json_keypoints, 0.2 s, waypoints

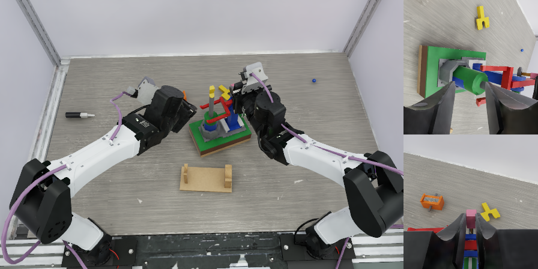R 404 -87 228, 94 34 -7, 34 -94 0, 11. L 353 51 187, 79 -20 -57, 33 -65 69, 36. Camera -182 16 959, 51 -1 -86, -3 -100 -1
{"right": {"points": [291.3, -128.4, 236.1, 398.4, -72.6, 227.5, 409.1, -102.0, 227.6]}, "left": {"points": [257.8, 75.6, 256.2, 362.2, 33.0, 206.5, 343.7, 69.5, 168.0]}}

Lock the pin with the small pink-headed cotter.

{"right": {"points": [291.4, -127.3, 233.4, 400.2, -76.6, 223.7, 407.3, -95.9, 223.8]}, "left": {"points": [257.9, 75.5, 256.2, 362.3, 32.9, 206.4, 343.7, 69.4, 168.0]}}
